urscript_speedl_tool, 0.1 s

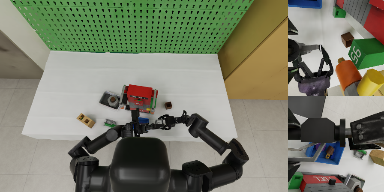R 142 1103 276, -72 69 5, -12 -19 97, 56. L 71 1030 243, 69 64 34, 72 -66 -22, 57. Camera 1249, 2 91 42, 100 -2 0

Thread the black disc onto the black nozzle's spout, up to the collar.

speedl(in_tool([0.000, 0.000, 0.000, 0.00, 0.00, 0.00]), a=5) # right
rq_move(219) # right
speedl(in_tool([0.009, 0.006, -0.058, 0.00, 0.06, 0.04]), a=5) # left
rq_move(114) # left
